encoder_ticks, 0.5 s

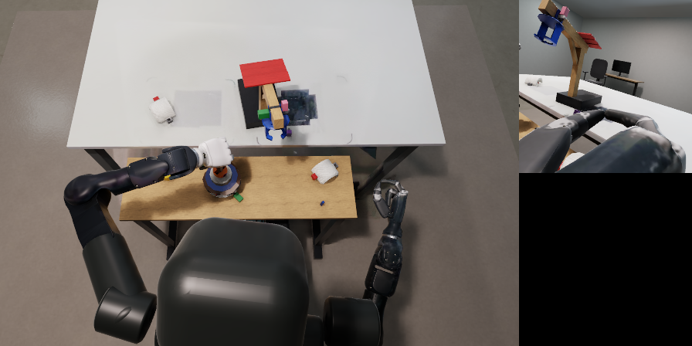R joints 8 -19 -21 -11 16 -1 2, 382 -376 146, 77 61 15, 58 -79 21, 0, tips -1 99 165, 6 127 168, -6 102 117, -26 105 118, -44 107 116. L joints -62 44 -60 -17 40 -5 -47, 435 104 108, 26 10 -96, 38 -92 0, 52, tips -6 70 182, -5 142 187, 9 98 122, 27 101 123, 45 104 119. Camera 12 -37 1085, 37 1 -93, 4 -100 0
2138,1830,1810,1919,2235,2038,2074,0,-1,99,165,6,127,168,-6,102,117,-26,105,118,-44,107,116,1348,2553,1367,1849,2507,1994,1510,52,-6,70,182,-5,142,187,9,98,122,27,101,123,45,104,119

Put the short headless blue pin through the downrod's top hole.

2138,1830,1810,1919,2235,2038,2074,0,-1,99,165,6,127,169,-6,102,117,-26,105,118,-44,107,116,1313,2546,1387,1823,2449,2032,1458,59,-6,71,182,-5,142,187,9,98,122,27,101,123,45,104,119
